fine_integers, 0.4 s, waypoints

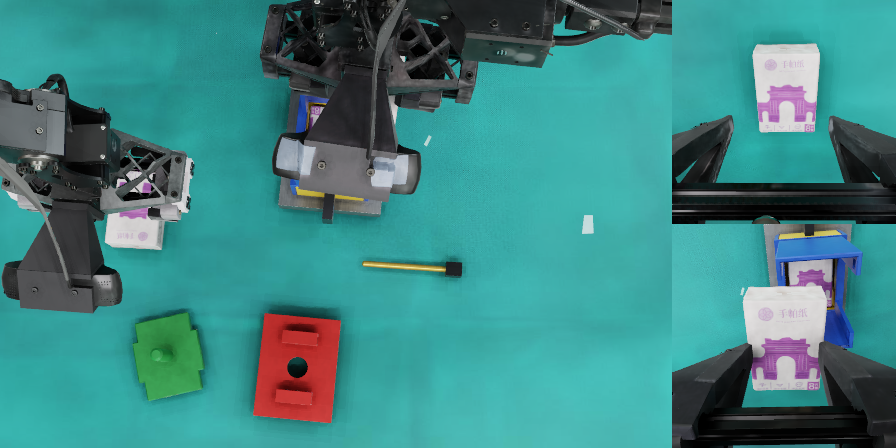R 72 -24 187, 1 -1 -100, 15 99 -1, 43. L 11 201 71, 0 -1 -100, 8 100 -1, 68. Camera -160 -6 800, 19 1 -98, 0 -100 -1
7170,-2428,18696,2374,31234,-165,4284,1080,20101,7078,1199,31371,-85,6838

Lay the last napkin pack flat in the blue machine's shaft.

6970,597,17454,1365,31321,121,2986,1039,20495,5382,1023,31385,24,6922
